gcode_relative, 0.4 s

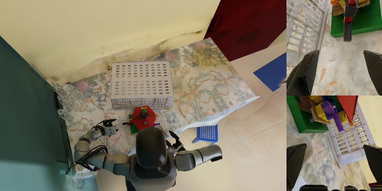R 169 -125 104, 81 57 -16, 41 -35 84, 75. L 254 199 122, 46 -67 -58, -85 -13 -51, 60. Camera -43 47 1163, 43 -3 -90, -6 -100 0

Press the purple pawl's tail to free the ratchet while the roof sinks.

M2
